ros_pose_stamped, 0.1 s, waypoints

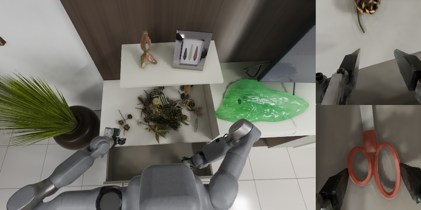R 167 -165 -176, -6 25 -97, 98 20 0, 68. L 339 265 87, 34 -19 -92, -26 -96 10, 45. Camera 64 25 1258, 40 -1 -91, -3 -100 -1
right_pose: {position: {x: 0.1675, y: -0.1654, z: -0.1760}, orientation: {x: -0.627, y: -0.768, z: -0.081, w: 0.103}}
right_gripper: {position: 0.0680}
left_pose: {position: {x: 0.3395, y: 0.2649, z: 0.0865}, orientation: {x: 0.973, y: -0.119, z: 0.183, w: 0.075}}
left_gripper: {position: 0.0455}

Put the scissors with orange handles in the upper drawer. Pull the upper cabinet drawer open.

right_pose: {position: {x: 0.1671, y: -0.1644, z: -0.1754}, orientation: {x: -0.627, y: -0.768, z: -0.081, w: 0.104}}
right_gripper: {position: 0.0276}
left_pose: {position: {x: 0.3395, y: 0.2669, z: 0.0865}, orientation: {x: 0.973, y: -0.119, z: 0.183, w: 0.075}}
left_gripper: {position: 0.0456}
